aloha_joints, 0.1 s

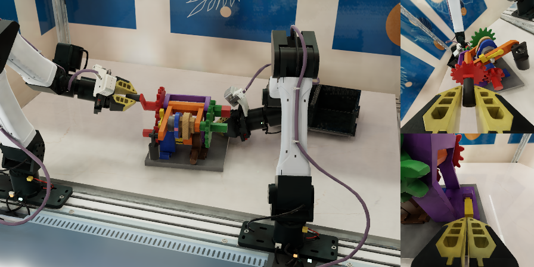R joints 12 127 71 -14 -71 -68, 364 -61 38, -10 95 -31, 100 10 -2, 0. L joints -4 73 24 16 65 72, 259 136 151, 30 -92 -24, -76 -8 -64, 17. Camera -816 -344 756, 82 23 -52, 27 -96 0
[-0.064, 1.274, 0.425, 0.275, 1.139, 1.258, 0.18, 0.206, 2.216, 1.241, -0.242, -1.234, -1.184, 0.00]

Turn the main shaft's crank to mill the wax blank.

[-0.081, 1.308, 0.361, 0.302, 1.111, 1.243, 0.00, 0.213, 2.200, 1.236, -0.225, -1.233, -1.175, 0.00]
